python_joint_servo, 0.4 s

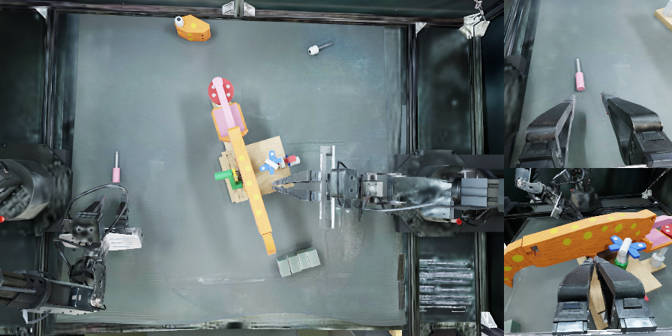R joints -3 -13 64 -3 -39 5, 13 -79 172, 1 97 -23, 100 -2 -4, 0. L joints -43 11 44 -142 -81 25, -19 264 58, 81 -2 -58, -3 -100 0, 33. Camera 10 10 846, 5 -6 -100, 1 -100 6
right.servo_j([-0.057, -0.228, 1.120, -0.048, -0.681, 0.080])
right.gripper.move(0.000)
left.servo_j([-0.756, 0.183, 0.772, -2.484, -1.417, 0.442])
left.gripper.move(0.033)

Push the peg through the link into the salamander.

right.servo_j([-0.041, -0.195, 1.104, -0.049, -0.688, 0.077])
left.servo_j([-0.738, 0.218, 0.794, -2.510, -1.393, 0.387])
left.gripper.move(0.034)
